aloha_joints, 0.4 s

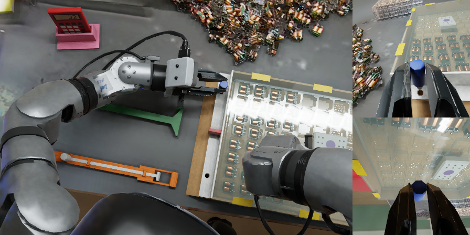R joints -115 -29 123 -23 53 70 25, 259 -164 78, 22 -49 -84, 91 41 0, 14. L joints -48 50 -73 33 -55 -37 -31, 330 46 69, 42 -89 -18, -91 -39 -16, 15. Camera 100 17 724, 20 11 -97, 47 -88 0
[-0.830, 0.865, -1.272, 0.572, -0.955, -0.647, -0.534, 0.19, -2.001, -0.514, 2.142, -0.395, 0.929, 1.217, 0.429, 0.18]

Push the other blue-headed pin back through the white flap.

[-0.823, 0.813, -1.267, 0.656, -0.972, -0.676, -0.575, 0.00, -2.064, -0.661, 2.090, -0.479, 0.944, 1.099, 0.470, 0.00]
